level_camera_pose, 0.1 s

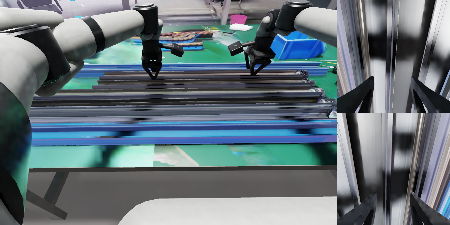R 311 348 568, 0 100 5, -3 -5 100, 42. L -64 346 554, 0 100 6, 4 6 -100, 46. Base. Camera 463, -1 71 70, 100 2 0
R578587392500600505497495600042 L484587389500600506504506400046 B500500500

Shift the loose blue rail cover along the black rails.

L484587388500600506504506400046 B510500500
